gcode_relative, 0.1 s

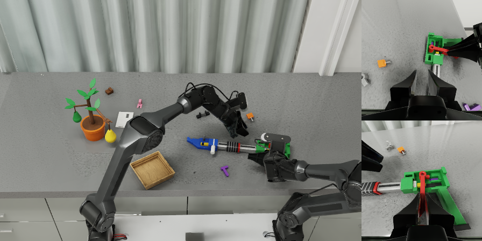R 215 -264 38, 75 -17 -64, -25 -97 -3, 10. L 315 -180 70, -2 -68 -74, -100 1 1, 23. Camera -653 64 1065, 71 -2 -70, -2 -100 0

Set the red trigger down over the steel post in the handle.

T1 G91 G1 X-0.4 Y-0.1 Z-2.1 A0.0 B0.0 C0.0 S0.0
T2 G91 G1 X0.0 Y0.0 Z0.0 A0.0 B0.0 C0.0 S23.8
